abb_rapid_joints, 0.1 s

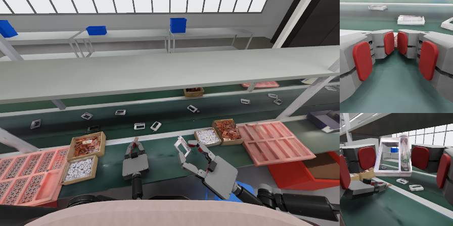R joints -95 54 -164 74 -152 -63 -14, 350 -70 258, 60 78 16, 80 -61 -2, 33. L joints -91 -122 157 8 89 83 -158, 502 259 18, 90 30 -31, 30 -95 -4, 16. Torso joints 124. Base. Camera 80 2 800, 69 0 -73, 0 -100 1
T_ROB_R: MoveAbsJ [-94.8,54.3,-164.5,73.8,-151.7,-63.4,-13.8], vmax, fine, tool0;
T_ROB_R: g_MoveTo 32.6;
T_ROB_L: MoveAbsJ [-90.6,-121.5,156.7,8.1,89.4,83.2,-157.7], vmax, fine, tool0;
T_ROB_L: g_MoveTo 15.9;
Set_torso [124.2];
Set_base [0.0,0.0,0.0];

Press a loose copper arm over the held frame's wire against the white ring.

T_ROB_R: MoveAbsJ [-94.8,54.2,-164.5,74.2,-151.6,-63.2,-13.8], vmax, fine, tool0;
T_ROB_R: g_MoveTo 23.7;
T_ROB_L: MoveAbsJ [-90.5,-121.6,159.6,8.4,86.8,83.1,-158.0], vmax, fine, tool0;
